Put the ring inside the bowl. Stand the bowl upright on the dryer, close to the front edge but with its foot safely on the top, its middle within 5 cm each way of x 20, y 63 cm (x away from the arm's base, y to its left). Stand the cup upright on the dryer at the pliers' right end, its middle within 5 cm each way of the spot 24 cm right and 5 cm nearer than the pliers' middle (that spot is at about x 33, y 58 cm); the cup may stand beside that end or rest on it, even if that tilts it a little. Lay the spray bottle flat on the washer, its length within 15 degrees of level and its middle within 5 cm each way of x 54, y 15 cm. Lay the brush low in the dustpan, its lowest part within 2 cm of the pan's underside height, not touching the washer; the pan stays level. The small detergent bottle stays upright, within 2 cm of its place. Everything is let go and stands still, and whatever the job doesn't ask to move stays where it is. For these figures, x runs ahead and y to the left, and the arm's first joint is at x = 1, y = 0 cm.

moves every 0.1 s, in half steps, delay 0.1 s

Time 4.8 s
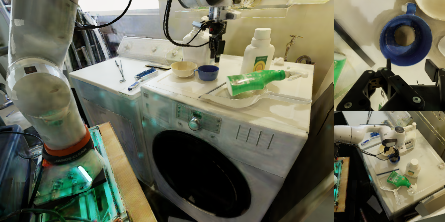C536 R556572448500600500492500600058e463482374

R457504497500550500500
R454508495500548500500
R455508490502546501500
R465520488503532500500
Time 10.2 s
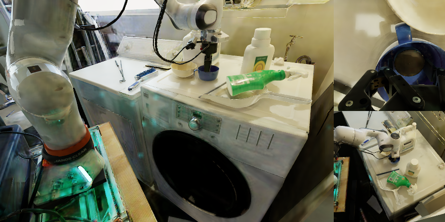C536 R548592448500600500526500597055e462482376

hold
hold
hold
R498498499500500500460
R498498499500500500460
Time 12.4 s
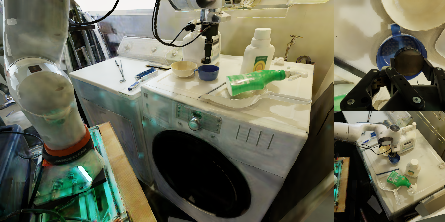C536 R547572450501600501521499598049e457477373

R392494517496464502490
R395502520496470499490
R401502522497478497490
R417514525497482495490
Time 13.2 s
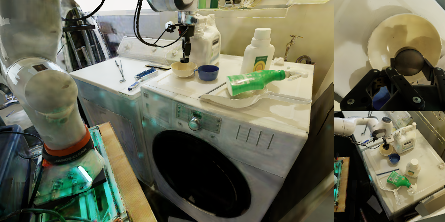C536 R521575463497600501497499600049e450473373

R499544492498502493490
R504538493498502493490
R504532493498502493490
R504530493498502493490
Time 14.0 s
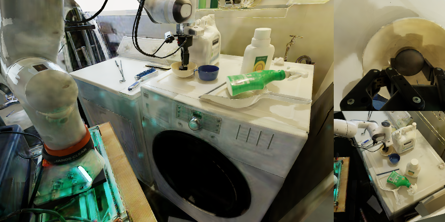C536 R520586462497600501496499600049e451475375

R504524495498502493490
R504518495498502493490
R504514495498502493490
R502508494498502493490
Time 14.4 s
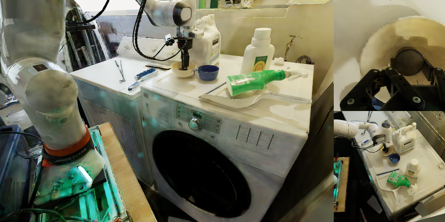C536 R520589462497600501496499600049e452476376

R502506494498502493490
R502504494497502495490
R502504494497502495490
R501504496497502495490
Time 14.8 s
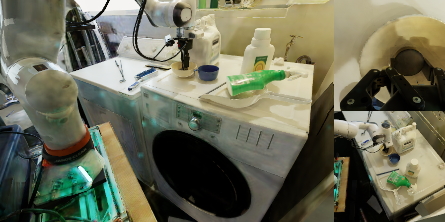C536 R520589462498600501496499600049e452476376

hold
hold
hold
R500496497
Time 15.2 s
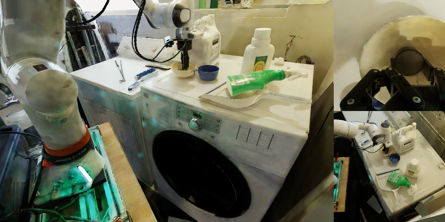C536 R520590462500600500496500600049e452476376

R500496497
R500496497
R500496497
R500496497
R500496497
R500496497
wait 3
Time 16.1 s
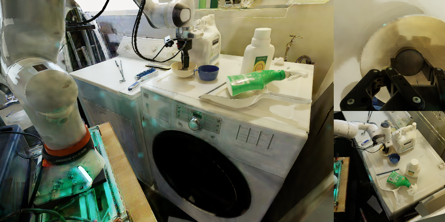C536 R521590462500600500497500600049e452476376

hold
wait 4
R500500500500500500514
R500500500500500500513
R500500500500500500513
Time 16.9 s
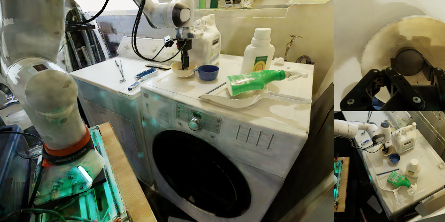C536 R520590461500600500497500600051e452476376

R500500500500500500508
hold
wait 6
R500472500
R500444500
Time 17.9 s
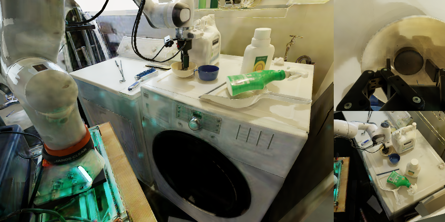C536 R520590461500600500497500600061e451475375

R500418494
R498402487
R496416465514500502491
R496438446527502502491
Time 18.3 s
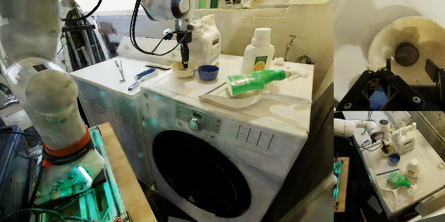C536 R521579460501600501497499600061e449472371

R492470448526500504493
R489490443529500504493
R485500450529500504493
R484502457529500504494
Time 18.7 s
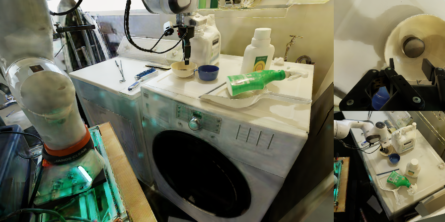C536 R521573453501599512499488599048e444467363

R487500460526500501500
R491496474518498500500
R493494481517498499494
R495494488516498500494
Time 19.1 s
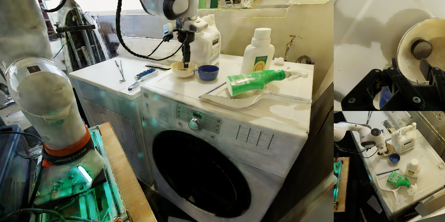C536 R520574446500598521500479598044e440464357

R498494487516500500500
R501494487516500500500
R502494486516500500500
R502494486516500500500
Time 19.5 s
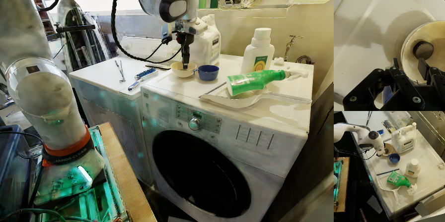C536 R519574444500597526501474597039e438463355

R504494490514498499500
R504492495511498499500
R506492502508498499500
R506492505507498498500
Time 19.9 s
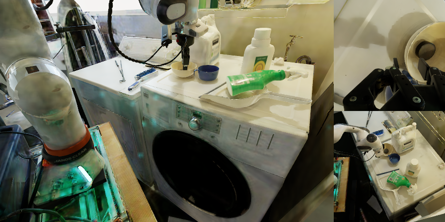C536 R518574441500595530501470595039e436462353

R506494508507498498500
R506494508506500500500
R506496505
R505496504
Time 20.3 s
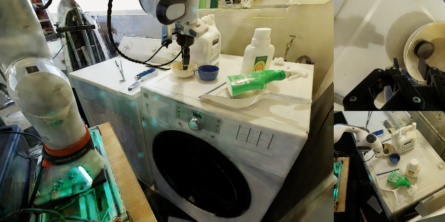C536 R519574441500595531500469595039e436462352

R503496505
R500498506
R500498506
R500498506
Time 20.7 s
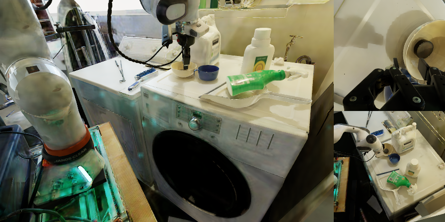C536 R519574441500595532501468595039e436462352

hold
hold
hold
hold
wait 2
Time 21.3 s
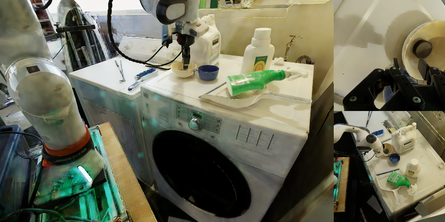C536 R519573442500595532500468595039e436462352

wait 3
R499530510
R500554521
R502572528
R503582530
R505570525
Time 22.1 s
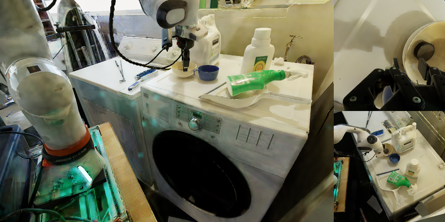C536 R519578444500595532501468595039e438463355

R506552521
R507528517
R507512514
R506504511
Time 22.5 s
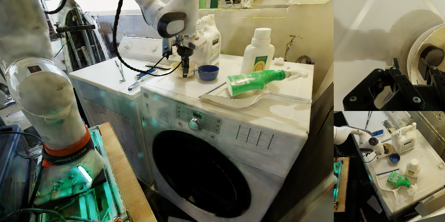C536 R519586446500595531502469595039e442465359

R505502510
R503504508503496497461
R503506505501496498461
R503506503501498498462
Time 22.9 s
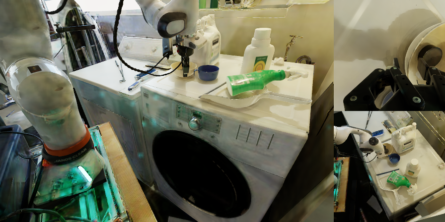C536 R519586447500595532501468595037e442465359

R503504500500500500473
R504502498500500500483
R501500498500500500493
R500504494500500500493
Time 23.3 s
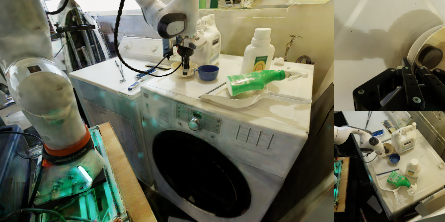C536 R520586447500595533500467595006e442465360

R498504496500500500494
R498504496
R498504496
R498504496
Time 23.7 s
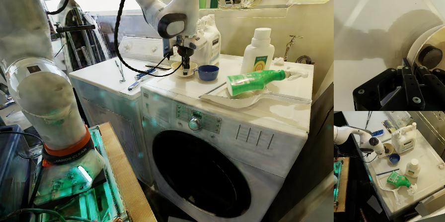C536 R520586448500594533500467594006e442465359

R498504496
R487478499
R476452503
R455432509
R437414514
R413420517
R398434517
R389456515
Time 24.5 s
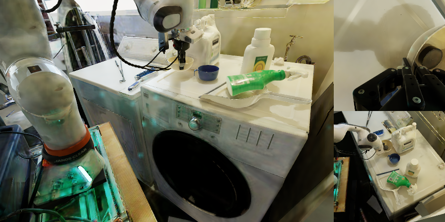C536 R513579452500594534499466594006e438463357

R387474513
R392482511
R397486514
R402486515497506497494
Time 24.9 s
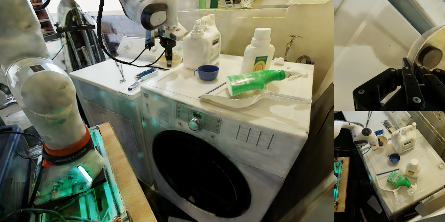C536 R498578457498594533499467594006e432462355

R402484518498506496494
R403484519498506496494
R405484521500504494494
R406484519500504494494
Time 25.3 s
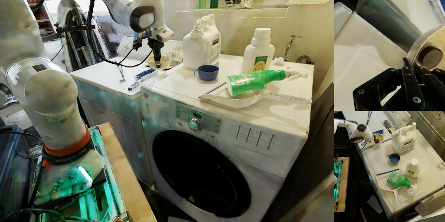C536 R483579461497595532499468595006e429461354

R408486520501504496494
R408488520501506496494
R408488520501506496494
R408490520500506494494
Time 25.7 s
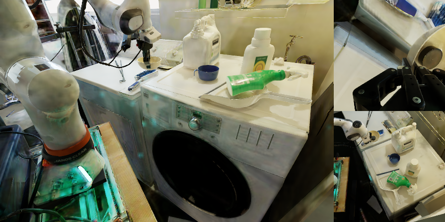C536 R469581466497595532499468595006e426461354

R409490522500506494494
R411492523501506496494
R412496524501504496494
R411500526501504496494
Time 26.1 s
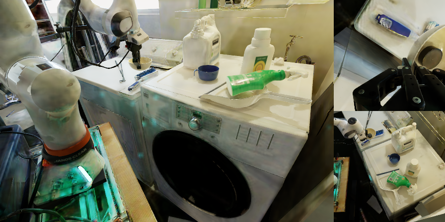C536 R455582470498595532499468595006e424461355

R411502529501504496494
R411506531501506496494
R412510534503506497494
R413512536503506497494
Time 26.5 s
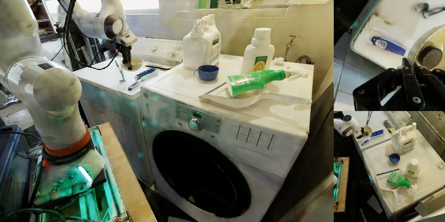C536 R441584473499595532498468595006e423461357

R412512537
R412510540
R411508544
R411506550
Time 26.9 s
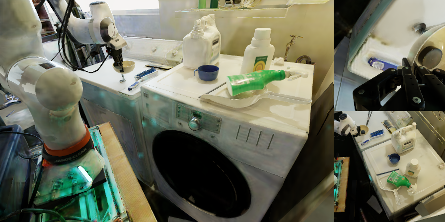C536 R428588477500595532498468595006e423462361

R410508551
R410508551
R409510553
R409510553
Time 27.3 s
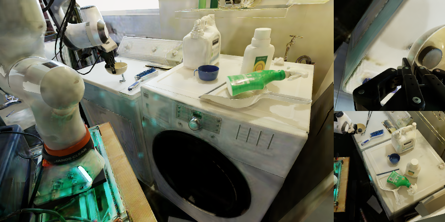C536 R414591481500595532498468595006e424464366

R411512553
R417518552
R422524549
R450518539500506497494
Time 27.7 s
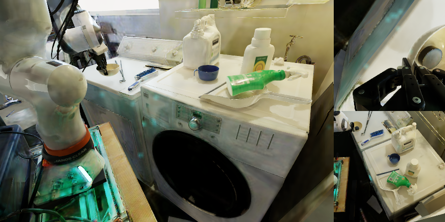C536 R400595486498595532498468595006e425468374

R460524537500506497494
R471526533501506496494
R474526533501506493494
R479516530502506494494
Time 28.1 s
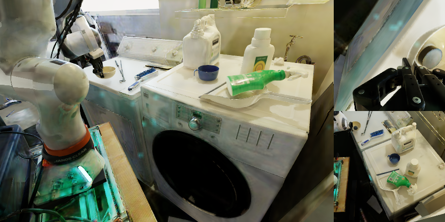C536 R392600489497595532499468595006e425471380

R483514528502506494494
R489512525502506494494
R493510523502506494494
R494508522504504495494
